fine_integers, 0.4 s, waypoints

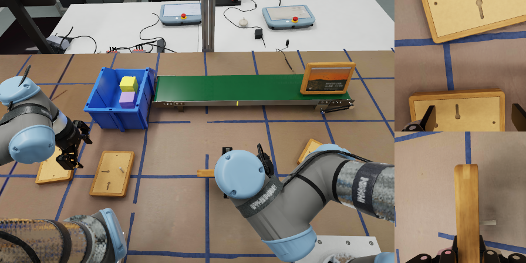R 272 -62 127, 37 0 -93, -93 0 -37, 22. L 346 403 100, 2 0 -100, 100 -6 2, 87. Camera 3 -7 746, 56 4 -83, 2 -100 -4
27150,-6205,12738,-20130,20117,-3950,2242,34643,40255,9999,22783,21452,190,8746

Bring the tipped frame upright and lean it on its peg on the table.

27037,-6304,10339,-20091,20077,-4024,4,34850,41355,9949,22492,21932,-7,8744
